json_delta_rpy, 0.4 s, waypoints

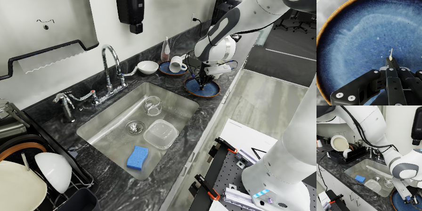R 424 -344 19, 0 0 -100, 63 78 0, 2. Camera 203 456 543, 42 -63 -66, -81 -59 5

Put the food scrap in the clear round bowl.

{"arm": {"position": {"x": 12.5, "y": 19.1, "z": 61.8}, "rotation": {"roll": -0.2, "pitch": -0.1, "yaw": 0.0}, "grip": 0.00}}
